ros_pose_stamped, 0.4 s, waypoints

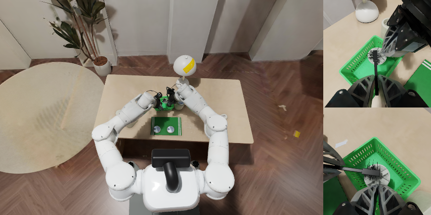R 623 -19 101, 29 42 -86, 81 -58 -1, 6. L 591 39 127, 46 -38 -80, -72 -68 -10, 4. Camera -121 46 1245, 52 -2 -86, 0 -100 1
right_pose: {position: {x: 0.6235, y: -0.0192, z: 0.1012}, orientation: {x: -0.857, y: -0.440, z: -0.234, w: 0.128}}
right_gripper: {position: 0.0056}
left_pose: {position: {x: 0.5914, y: 0.0388, z: 0.1269}, orientation: {x: 0.866, y: -0.389, z: 0.303, w: 0.081}}
left_gripper: {position: 0.0040}

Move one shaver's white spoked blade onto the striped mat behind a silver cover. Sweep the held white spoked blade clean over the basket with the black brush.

right_pose: {position: {x: 0.6238, y: -0.0175, z: 0.1026}, orientation: {x: -0.854, y: -0.447, z: -0.235, w: 0.125}}
right_gripper: {position: 0.0000}
left_pose: {position: {x: 0.5950, y: 0.0341, z: 0.1229}, orientation: {x: 0.866, y: -0.391, z: 0.302, w: 0.079}}
left_gripper: {position: 0.0000}
